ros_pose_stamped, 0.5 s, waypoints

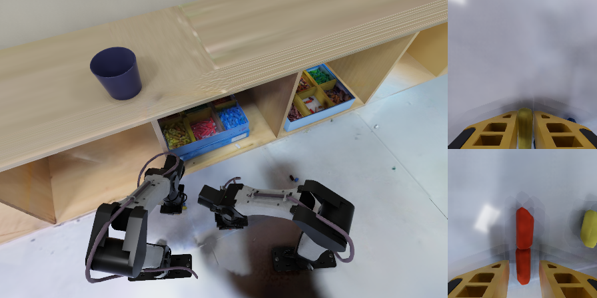R 122 -1 18, -1 2 -100, 1 -100 -2, 22. L 196 185 13, -1 0 -100, 99 -13 -1, 10. Camera -99 31 913, 50 -3 -86, -6 -100 0
right_pose: {position: {x: 0.1224, y: -0.0005, z: 0.0183}, orientation: {x: -1.000, y: -0.003, z: 0.005, w: 0.010}}
right_gripper: {position: 0.0217}
left_pose: {position: {x: 0.1960, y: 0.1852, z: 0.0130}, orientation: {x: -0.752, y: -0.659, z: 0.002, w: 0.002}}
left_gripper: {position: 0.0102}

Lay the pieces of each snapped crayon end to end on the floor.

right_pose: {position: {x: 0.1295, y: 0.0029, z: 0.0717}, orientation: {x: -0.997, y: -0.025, z: -0.018, w: 0.069}}
right_gripper: {position: 0.0227}
left_pose: {position: {x: 0.2052, y: 0.1694, z: 0.0653}, orientation: {x: -0.773, y: -0.631, z: -0.031, w: -0.050}}
left_gripper: {position: 0.0000}
